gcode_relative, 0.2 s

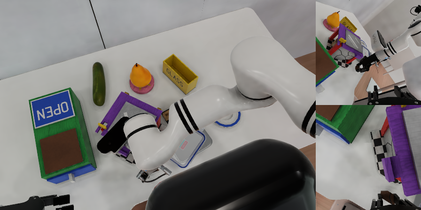R 218 32 45, 0 0 -100, 50 -87 0, 32. L 189 232 220, -13 -89 -43, -59 -28 76, 45. Camera 99 56 767, 38 -15 -91, -36 -93 0

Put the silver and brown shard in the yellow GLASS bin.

T1 G91 G1 X-2.8 Y-0.4 Z43.2 A0.1 B-0.5 C2.7 S22.0
T2 G91 G1 X20.5 Y-16.0 Z-3.7 A5.6 B-5.7 C-8.9 S60.5
